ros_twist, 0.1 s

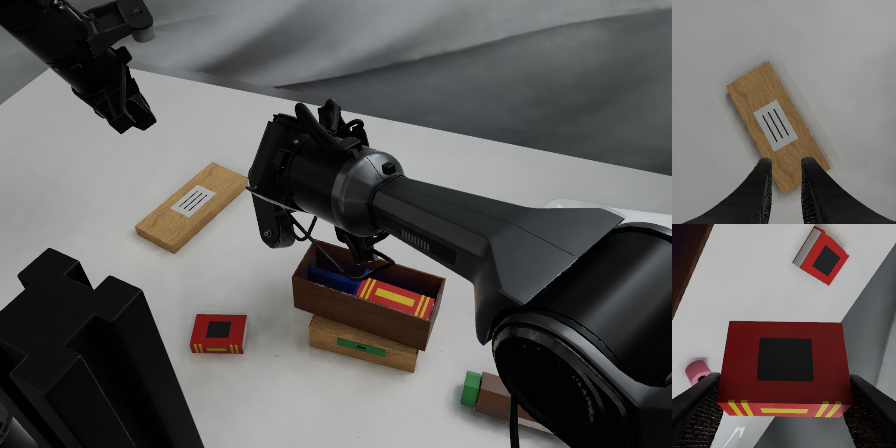R 363 40 181, 71 -7 -70, 65 47 60, 64. L 370 324 217, 40 -20 -89, -67 -73 -13, 15. Camera -100 -86 616, 66 23 -72, 32 -95 0

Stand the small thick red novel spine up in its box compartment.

right_twist: {linear: {x: -0.074, y: 0.020, z: 0.006}, angular: {x: -0.61, y: 0.14, z: 0.80}}
right_gripper: {position: 0.053}
left_twist: {linear: {x: 0.000, y: 0.000, z: 0.000}, angular: {x: 0.00, y: 0.00, z: 0.00}}
left_gripper: {position: 0.015}
